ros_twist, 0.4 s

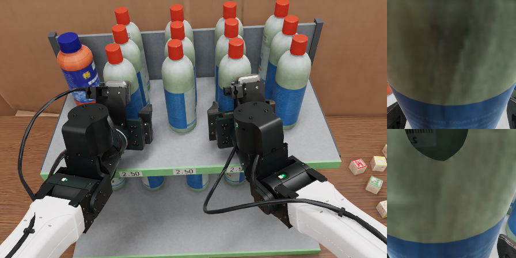R 475 -35 330, 97 17 -20, 18 -98 1, 78. L 465 178 330, 97 -8 -23, -9 -100 0, 78. Camera -9 8 793, 67 6 -74, 4 -100 -5

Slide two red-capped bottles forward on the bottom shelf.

right_twist: {linear: {x: -0.188, y: -0.050, z: -0.020}, angular: {x: -0.01, y: -0.05, z: -0.24}}
right_gripper: {position: 0.079}
left_twist: {linear: {x: -0.186, y: 0.036, z: -0.012}, angular: {x: 0.01, y: -0.05, z: 0.18}}
left_gripper: {position: 0.079}
